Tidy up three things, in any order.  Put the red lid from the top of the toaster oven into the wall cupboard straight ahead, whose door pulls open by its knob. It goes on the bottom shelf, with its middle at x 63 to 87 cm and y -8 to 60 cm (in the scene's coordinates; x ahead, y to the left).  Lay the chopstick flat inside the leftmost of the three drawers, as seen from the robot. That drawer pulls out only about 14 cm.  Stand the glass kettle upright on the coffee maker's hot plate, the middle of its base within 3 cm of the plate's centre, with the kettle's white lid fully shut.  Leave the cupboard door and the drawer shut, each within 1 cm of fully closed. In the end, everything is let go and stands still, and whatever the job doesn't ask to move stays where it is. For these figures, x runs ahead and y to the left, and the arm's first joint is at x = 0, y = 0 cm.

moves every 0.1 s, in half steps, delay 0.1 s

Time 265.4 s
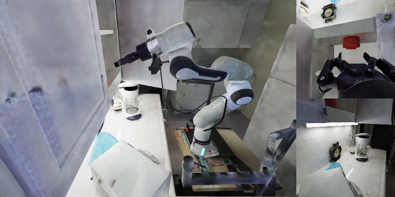C526 R465536416412542523475499403087e623568426

R510490510
R509490508
R507492504
R504494501
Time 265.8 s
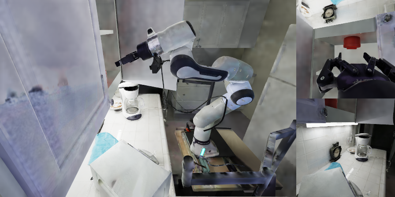C526 R466535417412542522475500403087e623569426

R501496499
hold
R497496500
R497498500
R497498500
R496498502
R496498502
R496498502
R496498502
R496500499
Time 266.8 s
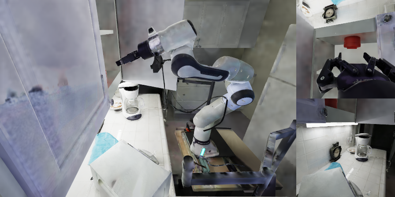C526 R467535417412542523475500403087e624569426

hold
R497502497
R497502497
R498502496
R498500496
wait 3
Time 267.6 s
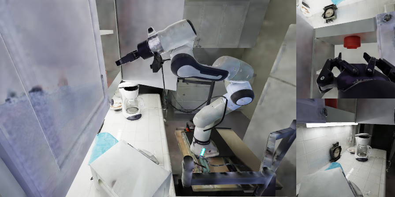C526 R466535417412542522476500403087e623569426

hold
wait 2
R530508500501498499460
R559516498500494497460
R588522497500492497460
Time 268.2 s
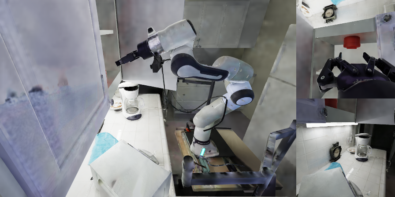C526 R467535417412543522476500403080e624569426

R585522500500494497460
R596526505500494497460
R599532508500494497460
R608536510500494497460
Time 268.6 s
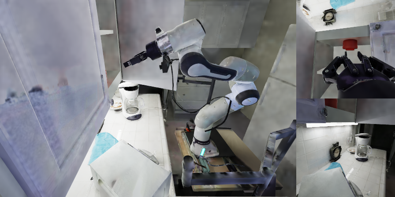C526 R477536414412545517481500402043e632571428

R591532514500496497461
R594532514499496499471
R598534515499494499480
R605536516499492499489
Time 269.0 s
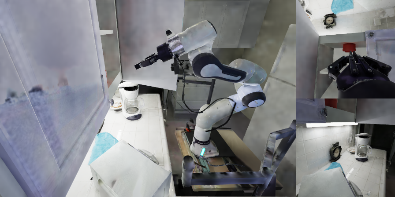C526 R488539413413547514484501401006e642574429

R590532515499494499500
R594532516499494499500
R595534518499494499500
R604536517499492499500
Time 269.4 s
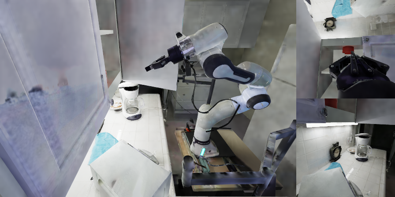C526 R500542413413548511488501401000e652579432

R587532518499494499500
R590532521497492497500
R593532524497492497500
R600534528497490494500
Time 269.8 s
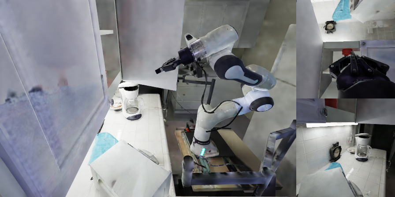C526 R512545412414550508492502400000e661585435

R583530525497492497500
R586530528497492497500
R587532532496492496500
R595534536497490494500
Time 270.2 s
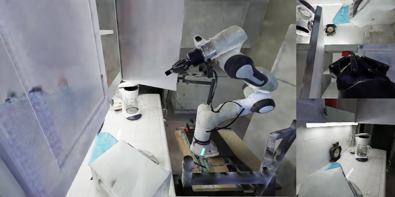C526 R524548413415552505496502400000e668590440

R578528534496490496500
R581528540496488496500
R581530545496488496500
R587532553496486493500
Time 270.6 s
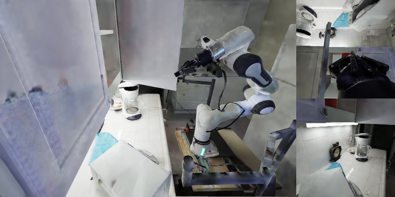C526 R536550416416555501500502400000e674596445

R570528546496488496500
R560526559494486497500
R552528573496482499500
R550530587497480497500
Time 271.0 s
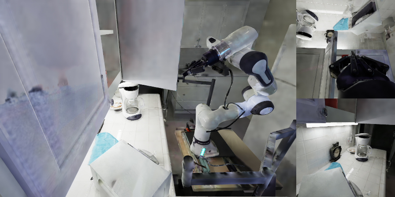C526 R547552421418557496506502400000e678602452

R545530599496476499500
R541530603497474500500
R535530606497474500500
R507530604497474503500
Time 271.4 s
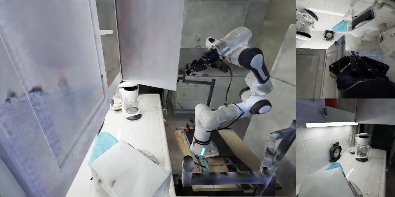C526 R554553434420558487517501401000e681607460

R480530601497474503500
R463530586499478504500
R436528566497480506500
R414522548497482509500
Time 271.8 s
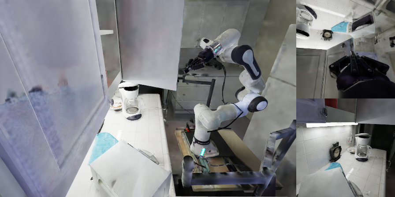C526 R554555447422557477529500404000e682609470

R422518531499488507500
R421516503499494504500
R421514479
R418512456499502504500
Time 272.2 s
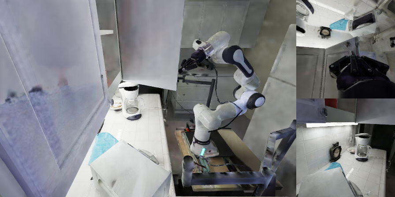C526 R545556450422555471534500406000e680606474

R414512439497504506500
R430512446496504504500
R434512439494506503500
R435510432492506503500
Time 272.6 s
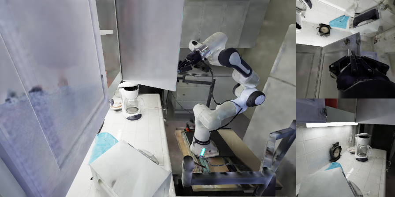C526 R537556443420555474534504406000e677601473

R431510425490508505500
R425510422490510505500
R419510422490510505500
R418510427490510505500
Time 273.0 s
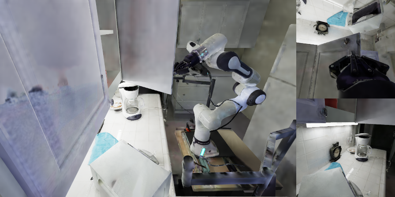C526 R529556432419553475531504405000e675596470

R413508430490510505500
R411506434492510503500
R410504435492510503500
R406500440490510505500
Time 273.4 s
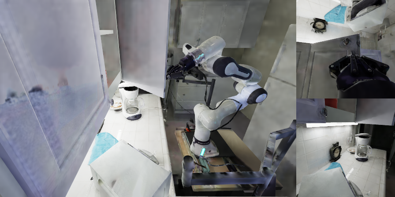C526 R519557421417551478528504404000e670589464

R402498441490510505500
R402498444490510505500
R399498447490510505500
R396496450490510505500
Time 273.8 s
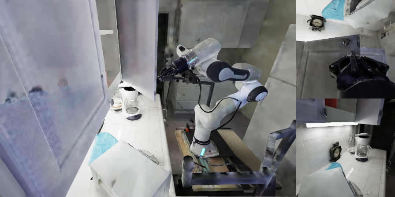C526 R508558412415549481524504403000e663581458

R396496453490508505500
R394496456492508506500
R392496460492508506500
R393494463492510506500
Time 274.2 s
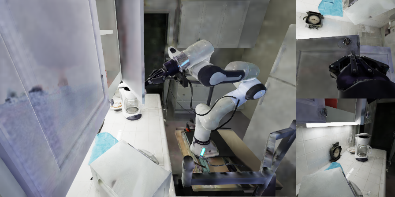C526 R496558406414548483521503402000e655575452

R390494469495510506500
R389492473496510507500
R392492476496510507500
R399492480495508509500
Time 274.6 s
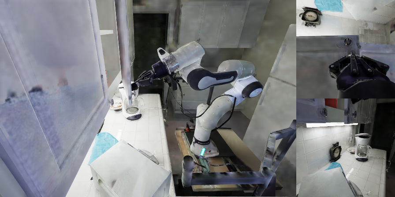C526 R481558400413547486517502402000e642568445

R410492485493508507500
R426492489495506506500
R450492492495504506500
R460490493496504507500
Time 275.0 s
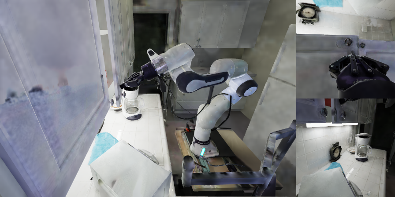C526 R469559398412546488514501401000e632565442

R466490493496504507500
R469490493497504506500
R473492494497504506500
R473492494497502506500
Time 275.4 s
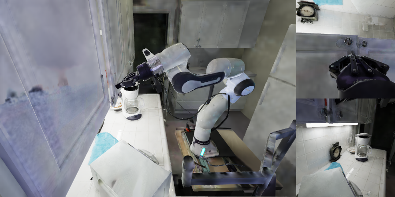C526 R464558398412546489513501401000e627564441

R474494495497502506500
R474494495496502507500
R474494495496502507500
R480494495496502507500
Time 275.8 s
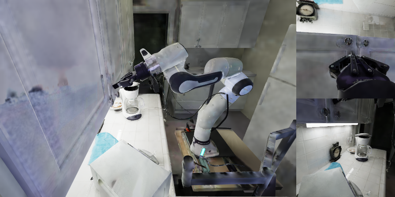C526 R462558398412545489513501401000e625563441

R484494496497502506500
R490494496497502506500
R493494496499502507500
R493494496497502506500
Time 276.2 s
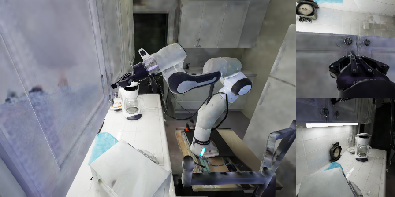C526 R460558398411545489513501401000e623563441

R493494496497502506500
R493494496497502506500
R493494496497502506500
R493494496497502506500
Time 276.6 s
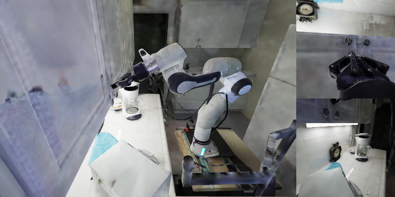C526 R460558398411545490512501401000e623563441

R524490498497500506540
R547486500499500507540
R565484500499500504540
R562490506499502504540
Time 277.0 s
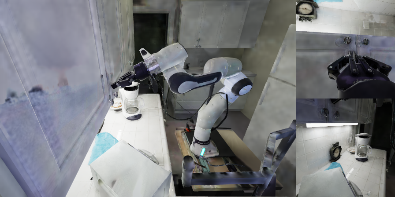C526 R462556397411544489512501401016e624563441

R567500510499502501540
R564508513499502499531
R563510515499502499522
R559510516499502499514
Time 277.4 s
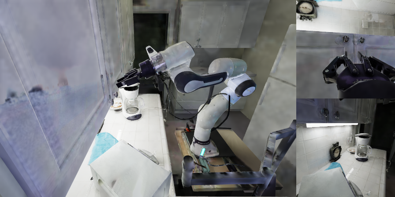C526 R468554396410542489512501401050e630565441

R553512516500502497505
R549512515
R546512515
R544512514
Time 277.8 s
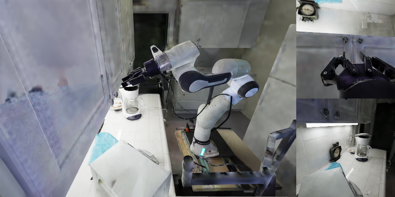C526 R472553396410542490512501401060e634566441

R542512514
R537514513
R532514513
R526514513
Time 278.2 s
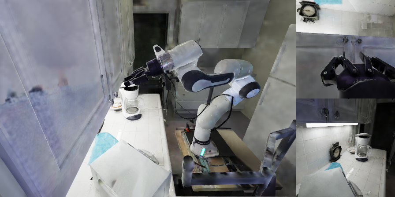C526 R475553396410542490512501401060e636567441

R523514513
R523514513
R520512511
R516508507
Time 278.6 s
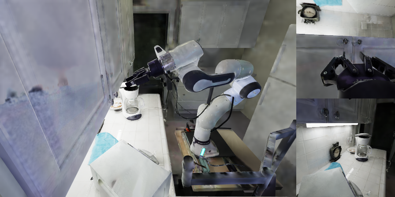C526 R477554397410543490511500401060e638568441

R509504503
hold
hold
R494500500
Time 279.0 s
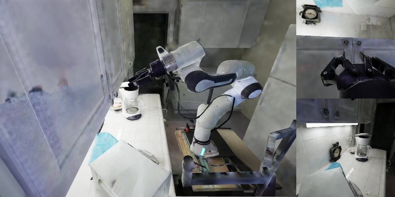C526 R479554398410543490511500401060e640568442

R494498500
R496498499
R496498499
R496498499
R496498499
R496498499
R496498499
R496498499
R497496497
R497496497
R497496497
R499496499
hold
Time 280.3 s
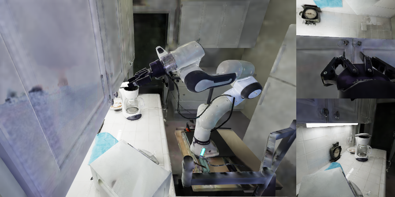C526 R478555398410543490512500401060e640568442

hold
hold
hold
hold
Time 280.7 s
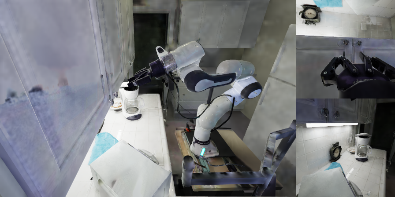C526 R478554398410543490512500401060e640568442

done
